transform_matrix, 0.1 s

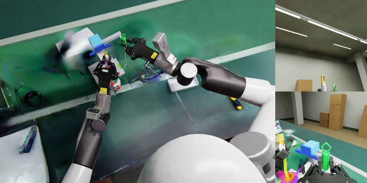R 551 -140 339, 89 45 -1, 45 -89 1, 17. L 520 -44 353, 56 -51 66, -67 -74 0, 12. Camera 153 50 1059, 28 -17 -95, -52 -86 0
right matrix: 0.002 0.455 0.891 0.551 0.011 -0.890 0.455 -0.140 1.000 0.009 -0.007 0.339; gripper: 0.017
left matrix: -0.489 -0.670 0.558 0.520 0.438 -0.742 -0.508 -0.044 0.755 -0.004 0.656 0.353; gripper: 0.012

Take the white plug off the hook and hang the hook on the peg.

right matrix: 0.011 0.351 0.936 0.553 0.002 -0.936 0.351 -0.143 1.000 -0.002 -0.011 0.305; gripper: 0.000
left matrix: -0.489 -0.670 0.558 0.520 0.438 -0.742 -0.507 -0.044 0.754 -0.004 0.656 0.353; gripper: 0.000
